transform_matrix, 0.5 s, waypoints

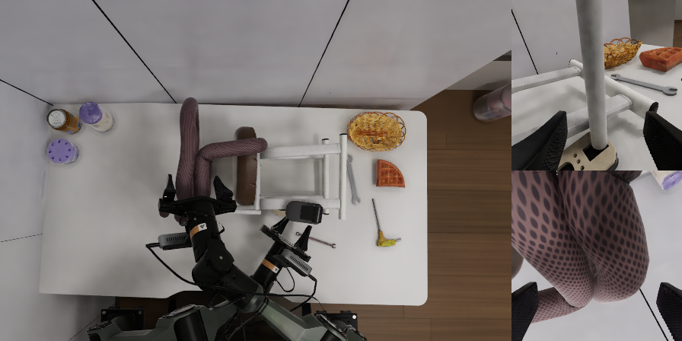R 408 68 331, 74 28 -62, 0 91 41, 99. L 307 -195 90, 83 -54 -12, -55 -81 -19, 61. Camera 370 -73 1171, 8 0 -100, 2 -100 0
right matrix: -0.676 -0.003 0.737 0.408 0.302 0.911 0.281 0.068 -0.672 0.412 -0.615 0.331; gripper: 0.099
left matrix: -0.001 -0.552 0.834 0.307 -0.223 -0.813 -0.539 -0.195 0.975 -0.187 -0.122 0.090; gripper: 0.061

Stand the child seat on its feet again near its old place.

right matrix: -0.669 -0.006 0.743 0.408 0.293 0.917 0.271 0.064 -0.683 0.400 -0.612 0.332
left matrix: -0.015 -0.547 0.837 0.306 -0.203 -0.818 -0.538 -0.196 0.979 -0.178 -0.099 0.103; gripper: 0.062
